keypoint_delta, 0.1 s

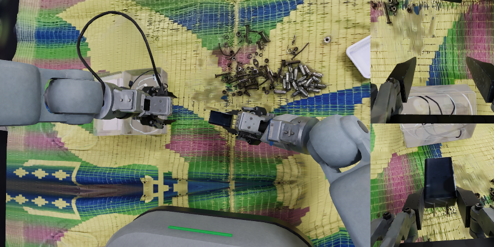R -146 738 25, -80 57 16, 20 1 98, 37. L -279 686 55, 26 97 -1, -5 1 -100, 59. Camera 850, -34 94 2, 94 34 0

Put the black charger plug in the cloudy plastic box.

R485499508507500530491499458 L511500498498499492499501501
